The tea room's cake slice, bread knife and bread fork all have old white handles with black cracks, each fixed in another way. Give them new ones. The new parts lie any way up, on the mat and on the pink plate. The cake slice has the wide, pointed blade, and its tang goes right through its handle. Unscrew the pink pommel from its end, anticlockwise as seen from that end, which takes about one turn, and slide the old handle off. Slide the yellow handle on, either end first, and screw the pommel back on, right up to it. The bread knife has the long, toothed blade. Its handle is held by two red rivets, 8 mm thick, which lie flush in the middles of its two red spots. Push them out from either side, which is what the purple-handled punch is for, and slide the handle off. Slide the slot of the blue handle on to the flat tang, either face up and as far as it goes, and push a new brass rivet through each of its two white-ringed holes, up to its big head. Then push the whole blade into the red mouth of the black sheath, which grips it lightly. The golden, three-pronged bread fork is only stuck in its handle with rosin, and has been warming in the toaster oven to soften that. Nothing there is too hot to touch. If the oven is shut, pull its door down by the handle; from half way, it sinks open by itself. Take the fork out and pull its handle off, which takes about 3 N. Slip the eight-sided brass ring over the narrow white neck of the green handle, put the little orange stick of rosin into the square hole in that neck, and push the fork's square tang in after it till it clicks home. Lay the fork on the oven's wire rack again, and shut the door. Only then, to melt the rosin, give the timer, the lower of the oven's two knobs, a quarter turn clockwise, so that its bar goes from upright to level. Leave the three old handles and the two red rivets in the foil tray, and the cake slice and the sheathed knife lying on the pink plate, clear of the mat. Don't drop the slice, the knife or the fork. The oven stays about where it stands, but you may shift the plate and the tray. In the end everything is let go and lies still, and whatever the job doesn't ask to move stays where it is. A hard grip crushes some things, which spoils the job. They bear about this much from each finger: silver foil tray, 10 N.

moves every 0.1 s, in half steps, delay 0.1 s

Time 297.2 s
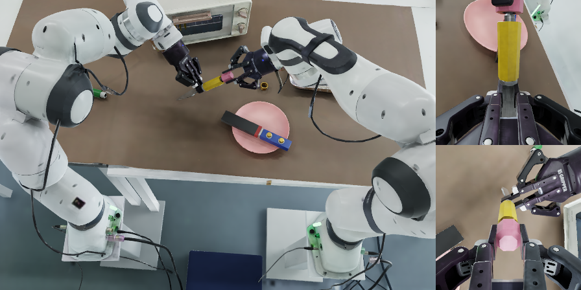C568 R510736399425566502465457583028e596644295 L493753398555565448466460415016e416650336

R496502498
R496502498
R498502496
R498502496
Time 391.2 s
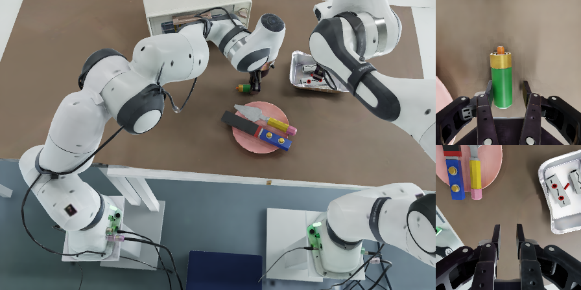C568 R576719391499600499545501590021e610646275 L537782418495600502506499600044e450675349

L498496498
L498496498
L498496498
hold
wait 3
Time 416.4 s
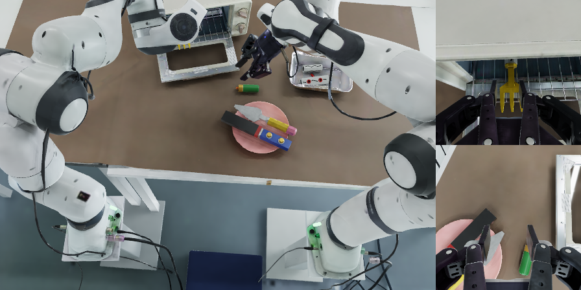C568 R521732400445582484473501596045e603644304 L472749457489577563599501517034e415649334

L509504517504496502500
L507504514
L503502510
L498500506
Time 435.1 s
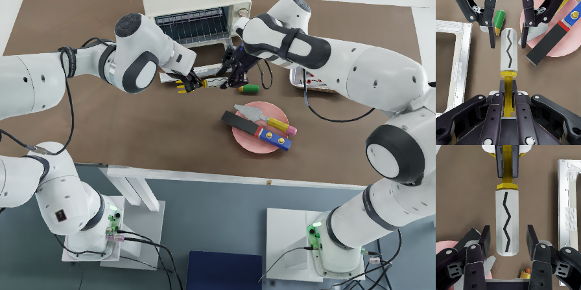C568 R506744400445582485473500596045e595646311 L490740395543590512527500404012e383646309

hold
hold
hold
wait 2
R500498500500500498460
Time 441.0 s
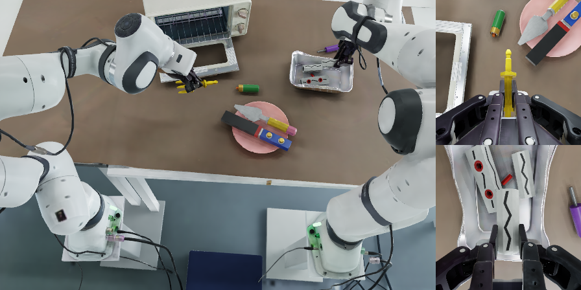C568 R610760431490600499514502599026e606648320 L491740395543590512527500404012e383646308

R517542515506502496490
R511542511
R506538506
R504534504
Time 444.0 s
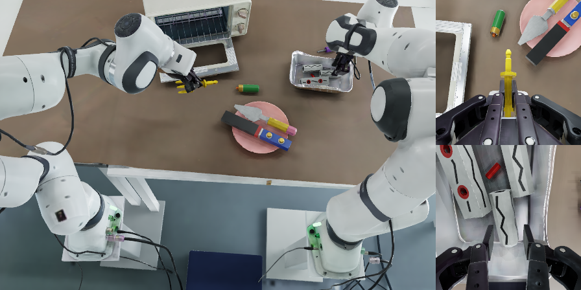C568 R612773433492600501515500599038e606651327 L490740395543590512527500404012e383646308

R500494498
R500498496
R500500496
R500502494
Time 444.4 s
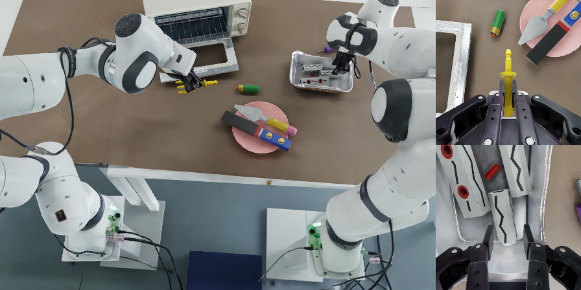C568 R612772434491600502515499599038e606651327 L490740395543590512527500404012e383646308

R500502494
R500502494
R500502496
hold
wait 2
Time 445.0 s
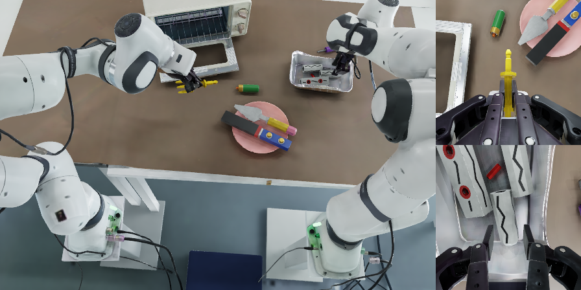C568 R612773433491600501515500599038e606650326 L490740395543590512527500404012e383646308

hold
R500494500
R500488500
R502468500
R502446500
R498424500500500500514
R496408500500500498514
R480408497500498500514
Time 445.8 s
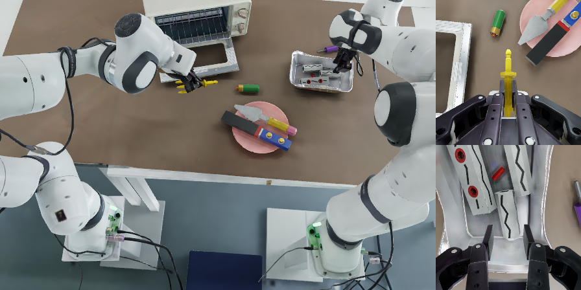C568 R610765432489599501514501599050e606649322 L490740395543590512527500404012e383646308

R466412494
R445432490500498500500
R429448487500498500500
R431464489500498500500
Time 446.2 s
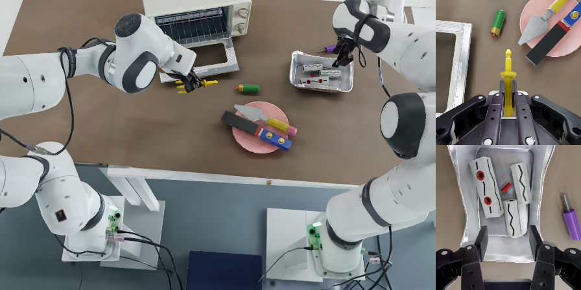C568 R603753430486599501512501599052e607647316 L490740395543590512527500404012e383646308

R425482485500500502500
R418492482498500504500
R414500480498500506500
R406504477499500508500
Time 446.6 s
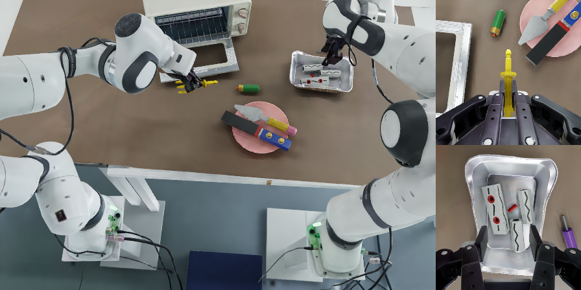C568 R591751428484599500509501600052e605646314 L490740395543590512527500404012e383646308

R404506477501500508500
R404508477501500508500
R402508479503500510500
R402510481505502510500
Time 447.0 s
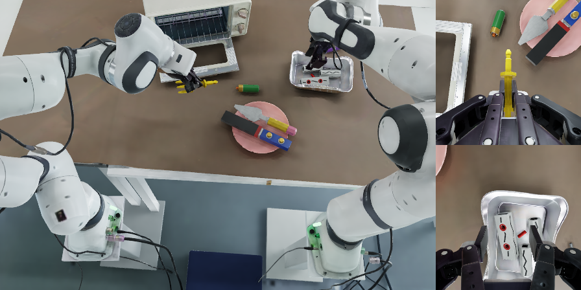C568 R577752424480598498506503600052e604646313 L490740395543590512527500404012e383646308

R405510483505502510500
R407514483505502508500
R405516483505502508500
R409518485505502508500
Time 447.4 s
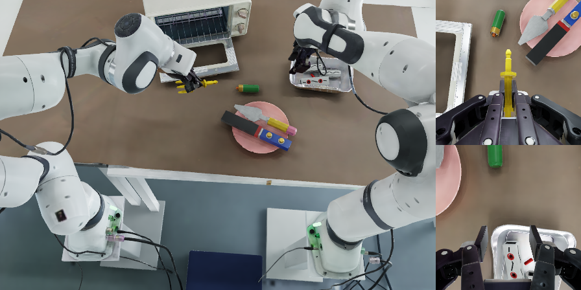C568 R563753421475597498504503600052e602646312 L490740395543590512527500404012e383646308

R411528486505502510500
R415538488505502510500
R421544492505502510500
R442538500502502506500
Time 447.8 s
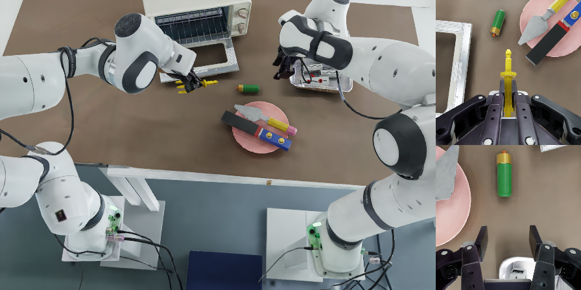C568 R551756417470596499502502600052e600646312 L490740395543590512527500404012e383646308

R450540506
R457540511502502504500
R457540513
R461540513502502504500
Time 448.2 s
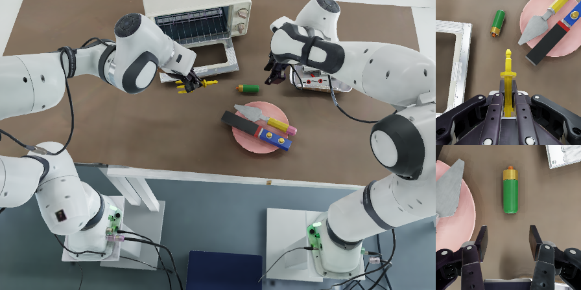C568 R545760415469595498502502600052e599646313 L490740395543590512527500404012e383646308

R465538513
R469534512502500504500
R473528514
R475526514
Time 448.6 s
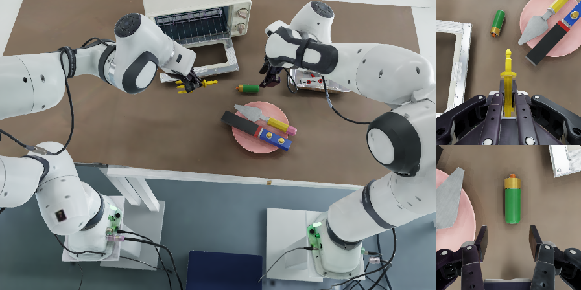C568 R542763414467595498502503600052e598647314 L490740395543590512527500404012e383646308

R475526514
R473528514504500504500
R475526514
R481524515
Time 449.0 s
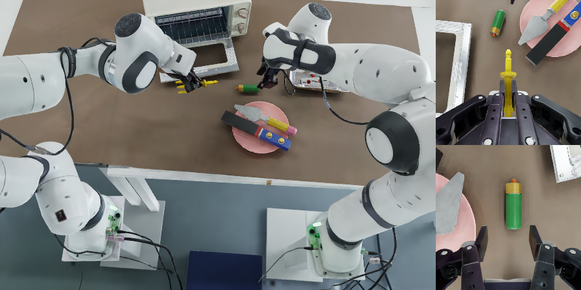C568 R540764414466594498502502600052e597647315 L490740395543590512527500404012e383646308

R485520517
R487518517
R487516517
R487516517
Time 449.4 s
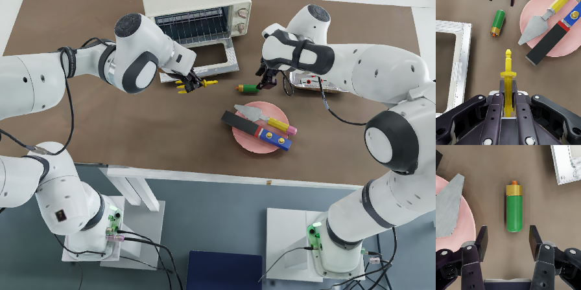C568 R539765414466594499502502600052e597647316 L490740395543590512527500404012e383646308

R489516515
R493512513
R497506510
R499498508
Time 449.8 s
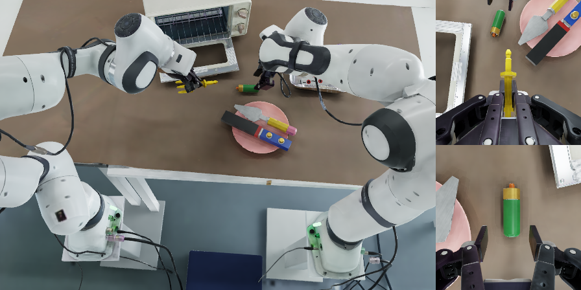C568 R538768415466594500502501600052e596648317 L490740395543590512527500404012e383646308

R499494508
R500494504
R500496500
hold
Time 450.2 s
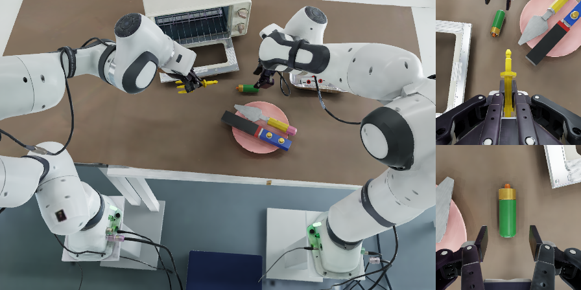C568 R538767417466594500502500600052e596648318 L490740395543590512527500404012e383646308

R500500496
R500500496
R500500496
R500500496
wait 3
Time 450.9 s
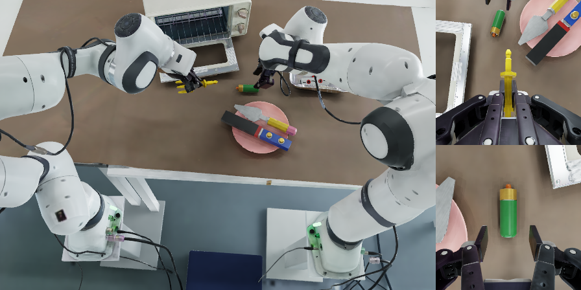C568 R538767416466594500502501600052e596648318 L490740395543590512527500404012e383646308

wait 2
R500502500
R500506500
R496518500
R494532500
R492544501
R488550503
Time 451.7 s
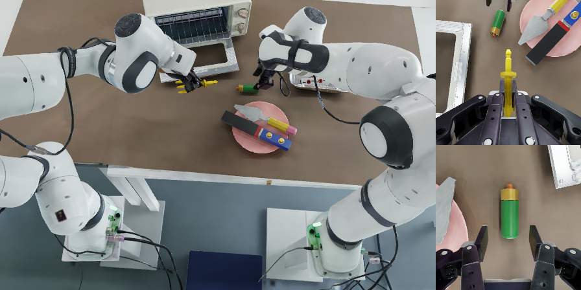C568 R537769415466594498502502600052e595649319 L490740395543590512527500404012e383646308

R490540505
R488536505
R490530505
R490526505
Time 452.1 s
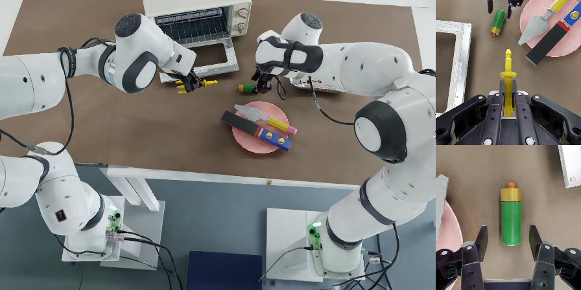C568 R537775415466594498501503600052e594650323 L490740395543590512527500404012e383646308

R492518507
R492518505
R492518507
R490520505
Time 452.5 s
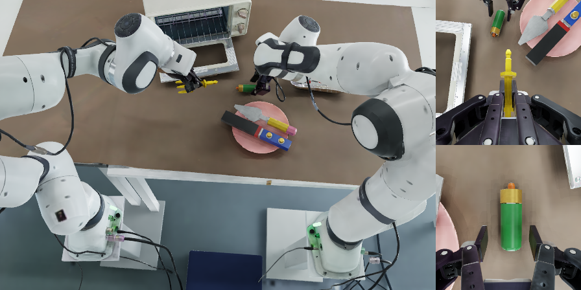C568 R536777415466594498501503600052e593651324 L490740395543590512527500404012e383646308

R492518505
R492516505
R492514507
R494510506
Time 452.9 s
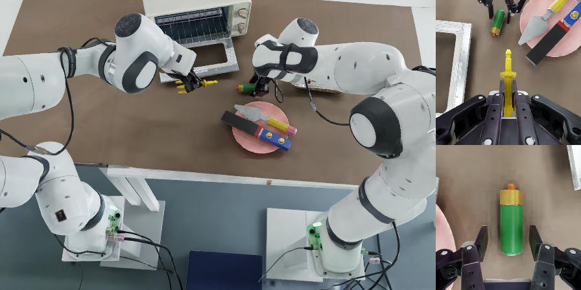C568 R536779415466594498501503600052e593651325 L490740395543590512527500404012e383646308

R494508506
R494506506
R494504506
R494504506
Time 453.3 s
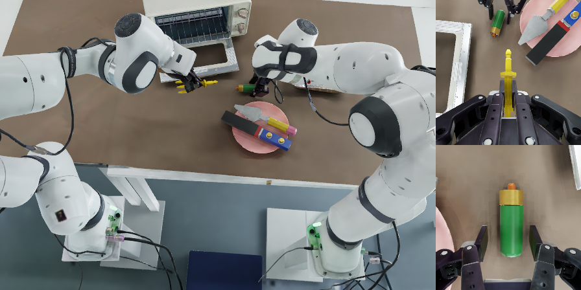C568 R535780416466594498502503600052e592651326 L490740395543590512527500404012e383646308

R496504504
hold
hold
R504500498
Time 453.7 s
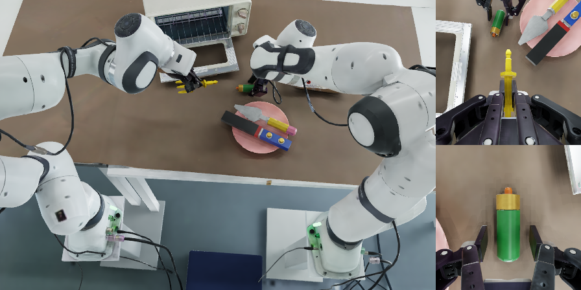C568 R534780416466594500502501600052e592652326 L490740395543590512527500404012e383646308

R504500498
R504498498
R504498498
R504498498
R504498498
R504498496
R502498496
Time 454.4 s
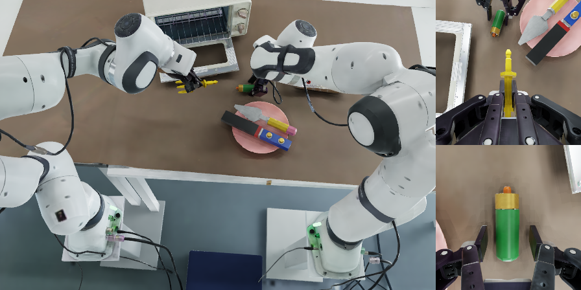C568 R535781416466594500502501600052e592652326 L490740395543590512527500404012e383646308

R502498496
hold
hold
R502496498500502500460
R502496498500502500460
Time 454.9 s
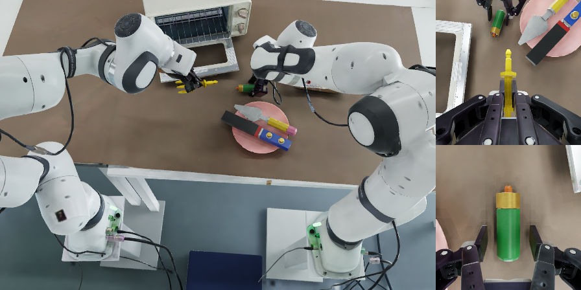C568 R535781416466594500502501600051e592652326 L490740395543590512527500404012e383646308

R502496498500502500460
R500496498500502500466
R500496498500502500474
R500496498500502500474
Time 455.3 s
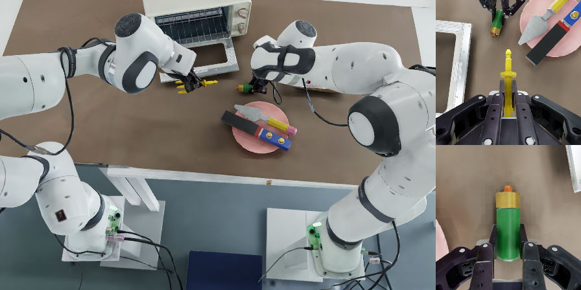C568 R535781416466594500502501600026e592652326 L490740395543590512527500404012e383646308

R500496498500502500474
hold
hold
hold
hold
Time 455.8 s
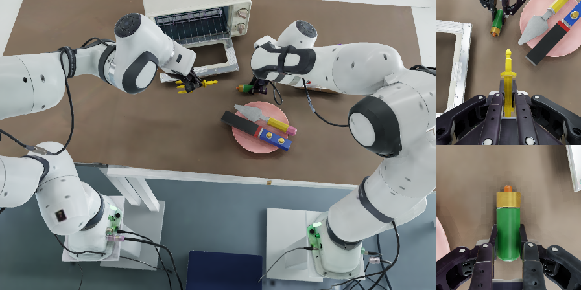C568 R535780416466594500502501600026e592651326 L490740395543590512527500404012e383646308

R498494500
R498490500 L502498502
R498470500
R498454498500498500490
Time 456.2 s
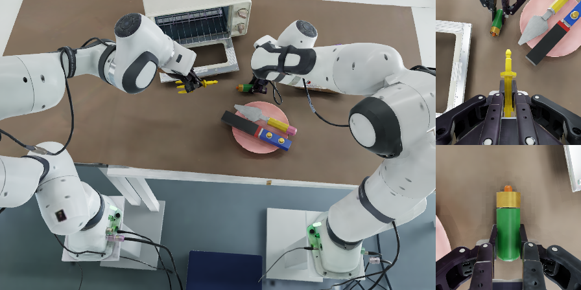C568 R535779416465594501503501600026e593651324 L490740395543590512527500404012e383646308

R491430489498492502490
R486414479496486504490
R480406469494478506490
R474404468497472508490
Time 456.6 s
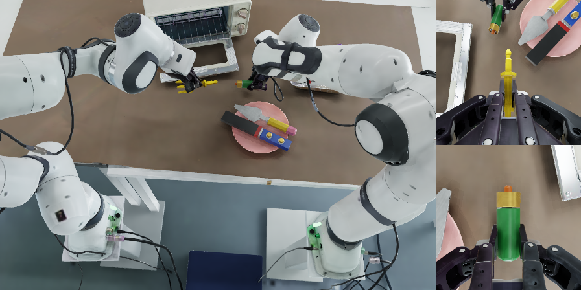C568 R532769414463593499500501600026e595649319 L491740395543589512527500404012e383646308

R476420472497472508490
R472424472499470512490
R468430472497470514490
R466436476497470514490
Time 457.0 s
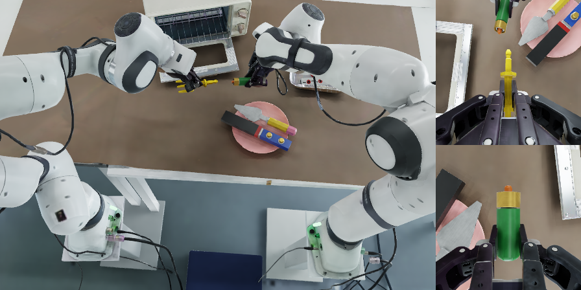C568 R528757408459591494488501599026e597646312 L491740396543589512527500404012e383646308

R467444480497474512490
R467454486499478510490
R469462488499482508490
R473470492499484508490
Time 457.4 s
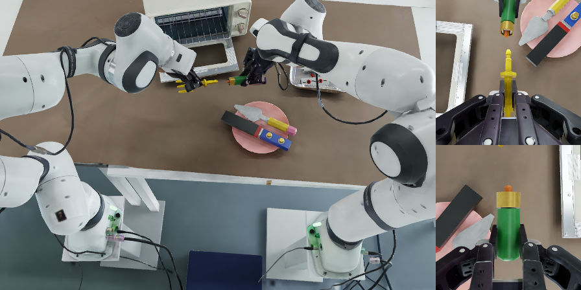C568 R523750405455589490480501598026e598646310 L491740396543589512527500404012e383646308

R482478495498488506490
R484482499498490504490
R484486499498492504490
R480484497498492504490
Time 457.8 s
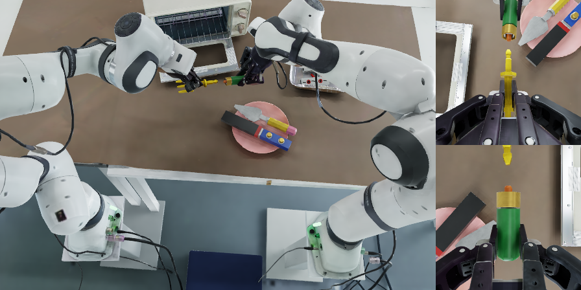C568 R521748404454588489477500597026e598645309 L491740396543589512527500404012e383646309

R478484498498492504490
R480486499498492504490
R482486499498492502490
R484488501498494502490
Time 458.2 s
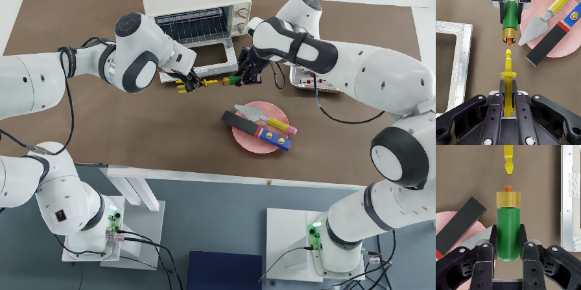C568 R519747403454588489476500597026e597645309 L491740395543589512527500404012e383646309

R486490501498494502490
R488490503496494502490
R490492503496494502490
R492492505496496502490
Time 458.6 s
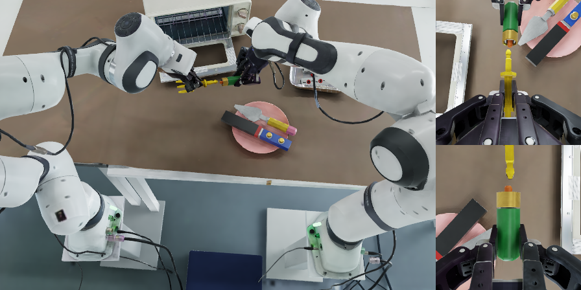C568 R518747402454588488476500597026e597645309 L491740395543589512527500404012e383646309

R492492505
R492492505
R492494505
R494498506
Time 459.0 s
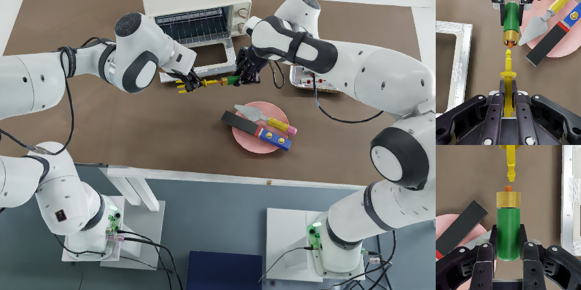C568 R517746402453588487475501597026e597645309 L491740395543589512527500404012e383646309

R499502508
R498506506
R498508506
R496510504
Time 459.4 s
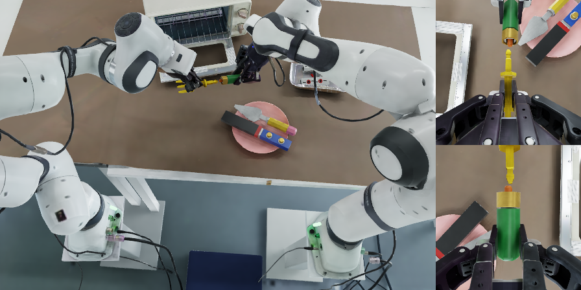C568 R518745403453587487475501597026e597646309 L491740395543590512527500404012e383646309

R496506502
R496504502
hold
hold
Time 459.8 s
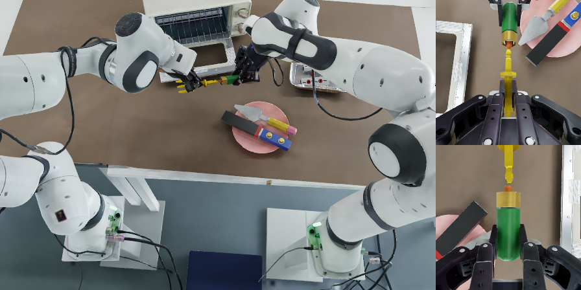C568 R517746403453587486474502596026e597646310 L491740396543590512527500404012e384646309

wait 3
R500498498
R498498498
R494498498502500502490
R490496497
R488496497
R486496497
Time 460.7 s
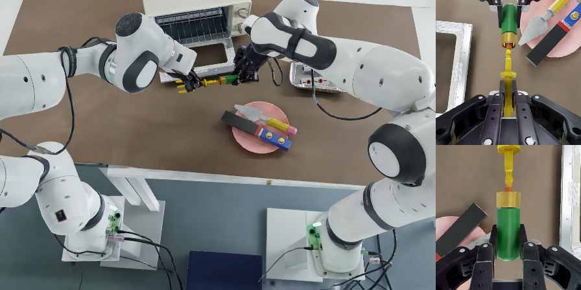C568 R516746403453587486473501596026e597646310 L491740396543590512527500404012e384646309

R488496499
R492498501
R494498502
R496500502
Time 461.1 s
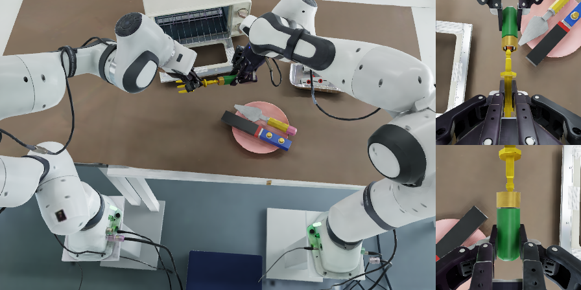C568 R515745402452587486473501596026e597646310 L491740396543590512527500404012e384646309

hold
hold
hold
hold
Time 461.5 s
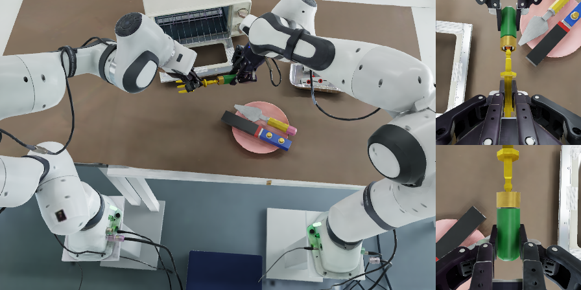C568 R514745403452587487473500596026e597646310 L491740396543590512527500404012e384646309

hold
hold
hold
R500502498
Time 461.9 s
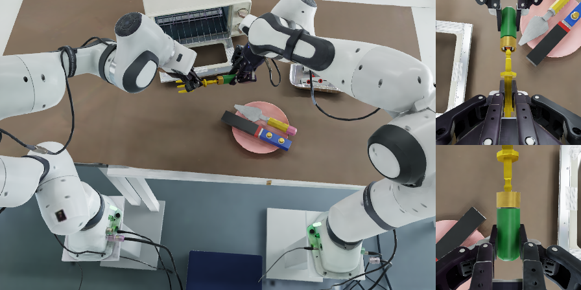C568 R514745403452587487474500596026e597646310 L491740396543590512527500404012e384646309

R498500496500498500490
R494500496
R490500495
R485500493
R481498493
R477496492
R473494490
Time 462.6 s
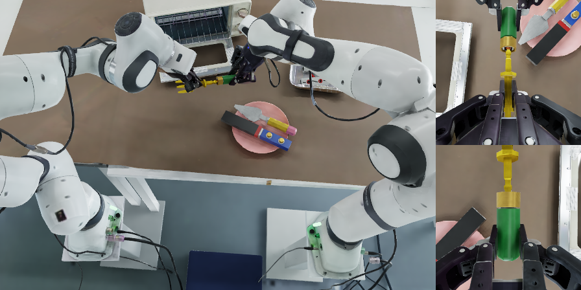C568 R514746403452587487474500596026e596646310 L490740396542590512527500404011e384646309

R469494490
R469494488 L504498500
R469492488 L504496500
R469492488 L506496500
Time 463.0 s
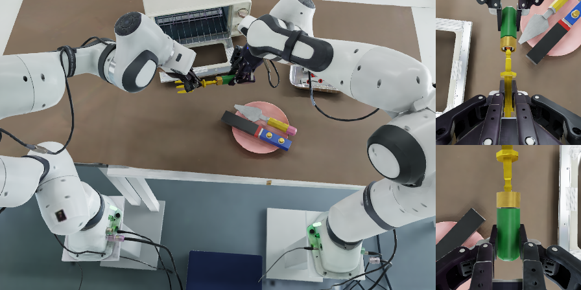C568 R513746403452587487474500597026e596646310 L490741396542590511527499404011e384646309

R471492488 L506496500
R471490488 L508496499
R471490488 L508496499
R471490488 L508496499
R471490488 L508496499
R471490488 L508496499
R471490488 L508496499
R471490488 L508496499
R471490488 L508496499
R471490488 L508496499
R471490488 L508496499
R471490488 L508496499
R473492490 L508496499
R475492490 L508496499
R481494491 L508496499
R488496495 L508494499
R494498496498496502490 L508496499
R500500498 L508496499
R504502500 L508496499
R510504501 L506496500
R516506503
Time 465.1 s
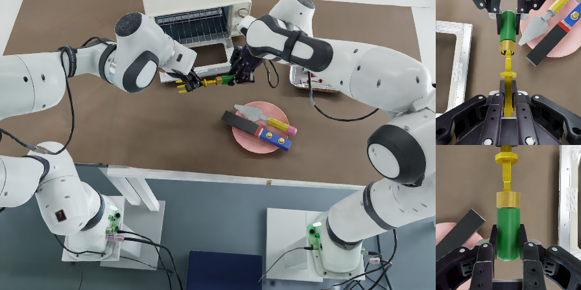C568 R513746402452587487474500597026e596646311 L491740396543589513527501404011e384646309

R518506505 L496502498
R518506505496496502490 L496504498
R516506503496496502490 L496504498
R514504501498494502490 L496504498
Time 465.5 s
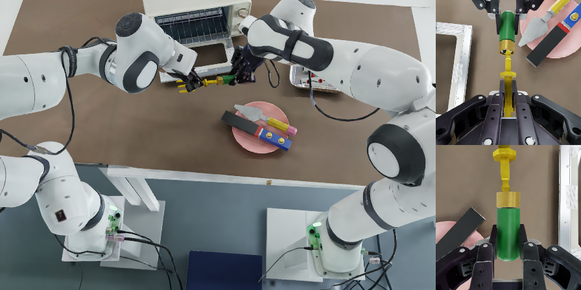C568 R514747403452587487475501597026e596646311 L491740396543589513527501404011e384646309

R512502499498494502490 L496504498
R512500499498494502490 L496504498
R510500499498494502490 L496504498
R510500499498494502490 L496502498
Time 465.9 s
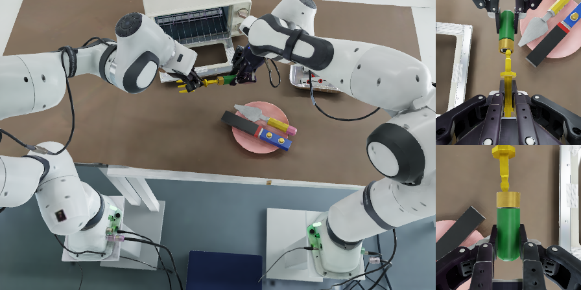C568 R515747403452587486475501597026e596646311 L491740396543589513527501404011e384646309

R508500501 L496502500
hold
hold
hold
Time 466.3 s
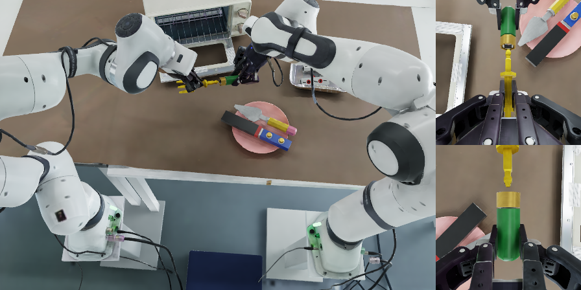C568 R516747403452586485473501596026e597646311 L491740395543589512527500404011e384646309

R496498502
R496498502
R496498502
hold
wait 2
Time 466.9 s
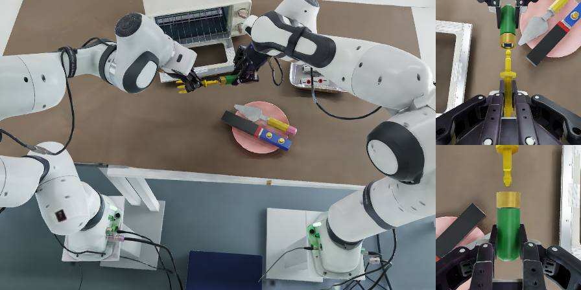C568 R516747403452586485473501596026e597646312 L491740396543590512527500404011e384646309

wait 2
R498500498
R498498496
R496496496
R492494495502500500490
R490494495
R489494493
R492494495
